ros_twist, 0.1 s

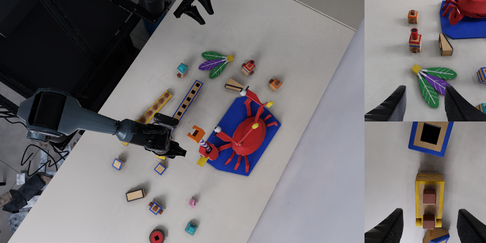R 343 -147 66, 1 -1 -100, 97 25 1, 52. L 232 279 203, 77 -7 -63, -10 -99 -1, 41. Camera 453 -195 964, -12 18 -98, 84 55 0

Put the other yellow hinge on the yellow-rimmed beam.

right_twist: {linear: {x: -0.001, y: -0.001, z: -0.032}, angular: {x: 0.01, y: 0.02, z: 0.00}}
right_gripper: {position: 0.051}
left_twist: {linear: {x: 0.000, y: 0.000, z: 0.000}, angular: {x: 0.00, y: 0.00, z: 0.00}}
left_gripper: {position: 0.042}
